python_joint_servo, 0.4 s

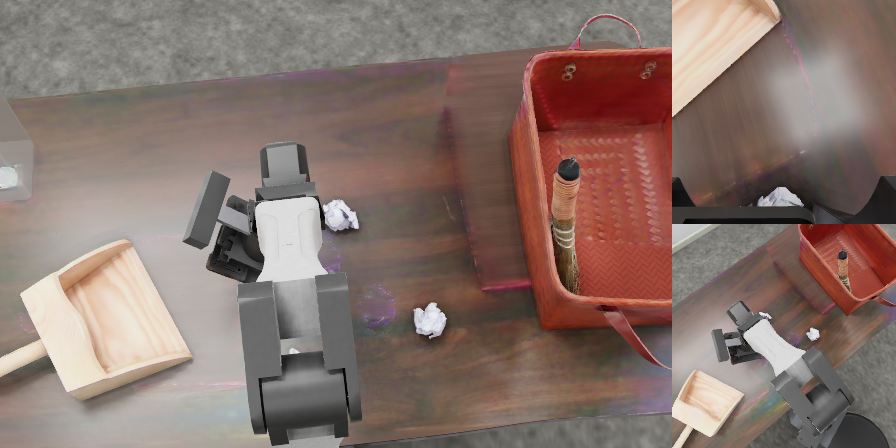R joints -18 104 61 -37 -29 -66, 328 -55 15, 30 41 -86, 79 -62 -2, 53. Camera -55 8 1050, 36 -16 -92, -41 -91 0
arm.servo_j([-0.307, 1.810, 1.061, -0.637, -0.503, -1.159])
arm.gripper.move(0.053)

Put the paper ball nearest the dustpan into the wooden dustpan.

arm.servo_j([-0.302, 1.811, 1.055, -0.621, -0.485, -1.149])
arm.gripper.move(0.042)
